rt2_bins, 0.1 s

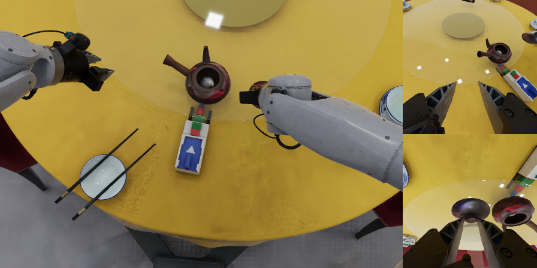R 512 -172 138, 50 5 -87, -11 99 0, 23. L 519 210 192, 47 -38 -79, -62 -78 0, 43. Camera 130 -48 940, 31 3 -95, 8 -100 0

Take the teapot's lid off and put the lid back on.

0 128 128 128 128 128 128 220 128 127 128 128 128 128 122
